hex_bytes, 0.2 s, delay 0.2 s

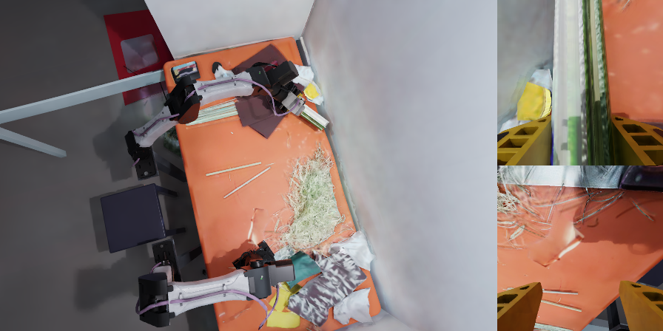R 11 942 -120, -6 98 19, -82 6 -57, 67. L 176 992 434, 63 77 -8, -57 39 -72, 43. Camera 1067, 0 98 19, 100 0 0

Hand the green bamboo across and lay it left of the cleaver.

7DE7C980A8127EA81847081C83C7E27E87FF819FFF
